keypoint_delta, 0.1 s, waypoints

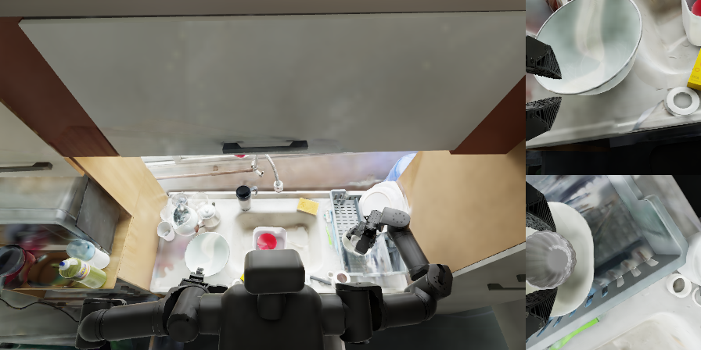R 439 1296 445, -1 100 -1, -86 0 50, 64. L -296 1251 279, -13 91 40, -22 36 -90, 23. Camera 1509, -1 84 54, 100 1 0

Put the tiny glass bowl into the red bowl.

R469440509497500505507500499 L499499501500503495502500503
